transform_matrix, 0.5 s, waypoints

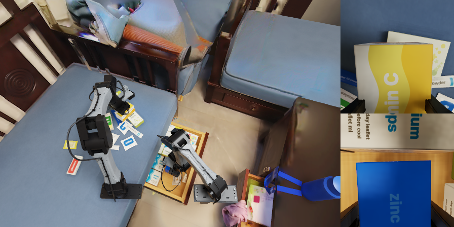R 179 -16 -258, 9 33 -94, 94 -34 -3, 62. L 407 254 121, 14 -15 -98, -57 -82 4, 46. Camera -109 -32 979, 50 3 -86, 2 -100 -2
right matrix: 0.330 0.940 0.086 0.179 0.881 -0.340 0.328 -0.016 0.338 -0.033 -0.941 -0.258; gripper: 0.062
left matrix: 0.808 -0.573 0.142 0.407 -0.555 -0.819 -0.146 0.254 0.200 0.039 -0.979 0.121; gripper: 0.046

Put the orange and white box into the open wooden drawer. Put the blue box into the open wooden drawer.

right matrix: 0.329 0.937 0.114 0.182 0.882 -0.348 0.318 -0.020 0.338 -0.005 -0.941 -0.258; gripper: 0.063
left matrix: 0.682 -0.716 0.146 0.359 -0.692 -0.697 -0.188 0.189 0.237 0.027 -0.971 0.121; gripper: 0.042
